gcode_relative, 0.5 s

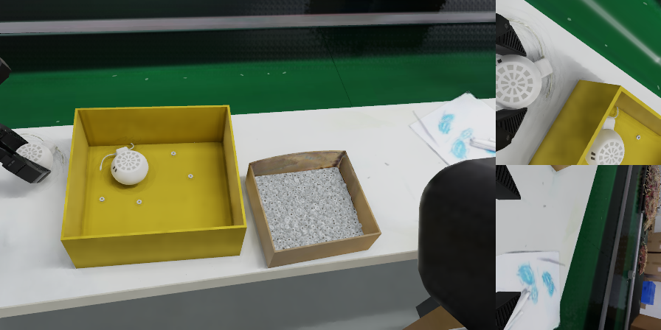R 379 -437 132, 76 33 -57, 40 -92 0, 108. L 532 405 27, 15 -39 -91, -87 -50 7, 65. Camera 34 185 712, 54 -20 -82, -18 -98 12

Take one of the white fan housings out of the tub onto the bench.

T2 G91 G1 X1.0 Y-0.5 Z-7.5 A0.2 B-0.2 C0.7 S88.1
